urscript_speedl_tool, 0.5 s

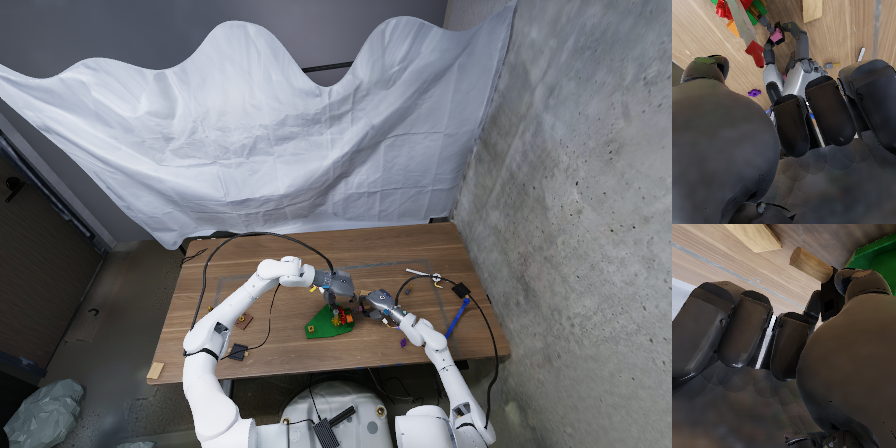R 75 1240 617, -33 91 24, 26 34 -91, 15, tips -66 -153 217, -66 -176 218, -31 -144 124, -10 -148 121, 4 -150 111. L -6 1070 557, -1 100 7, 91 -2 41, 43, tips -55 135 228, -53 188 229, -23 143 133, -4 147 129, 11 154 117. Camera 1311, -2 75 67, 100 3 0

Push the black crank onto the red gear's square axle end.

speedl(in_tool([0.003, -0.006, -0.001, 0.01, 0.01, 0.01]), a=5) # right
rq_move(255) # right
set_thumb([0.000, 0.000, 0.000]) # right
set_index([0.000, 0.000, 0.000]) # right
set_middle([0.000, 0.000, 0.000]) # right
set_ring([0.000, 0.000, 0.000]) # right
set_little([0.000, 0.000, 0.000]) # right
speedl(in_tool([0.000, 0.000, 0.000, 0.00, 0.00, 0.00]), a=5) # left
rq_move(132) # left
set_thumb([0.000, 0.000, 0.000]) # left
set_index([0.000, 0.000, 0.000]) # left
set_middle([0.000, 0.000, 0.000]) # left
set_ring([0.000, 0.000, 0.000]) # left
set_little([0.000, 0.000, 0.000]) # left
